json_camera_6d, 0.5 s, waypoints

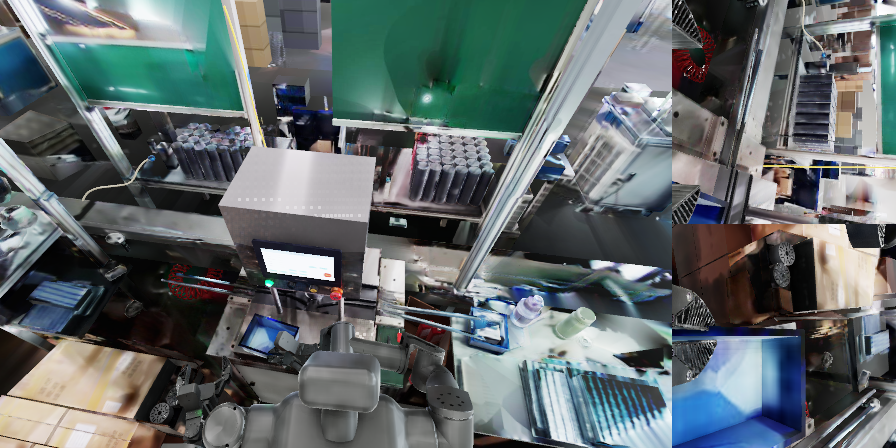R -232 475 1138, -74 24 63, 31 -71 63, 7. L -425 446 1042, -22 -53 82, 97 -18 15, 105. Camera 1402, -1 -66 -75
{"right": {"position": [-0.232, 0.475, 1.138], "rotation": [-0.602, -0.661, -0.447, 0.310, -0.710, 0.632], "gripper": 0.007}, "left": {"position": [-0.425, 0.446, 1.042], "rotation": [-0.071, -0.829, -0.554, 0.972, -0.182, 0.148], "gripper": 0.105}}

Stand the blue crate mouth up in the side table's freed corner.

{"right": {"position": [-0.225, 0.471, 1.131], "rotation": [-0.590, -0.661, -0.463, 0.304, -0.713, 0.632], "gripper": 0.000}, "left": {"position": [-0.425, 0.446, 1.042], "rotation": [-0.071, -0.830, -0.554, 0.972, -0.181, 0.147], "gripper": 0.105}}
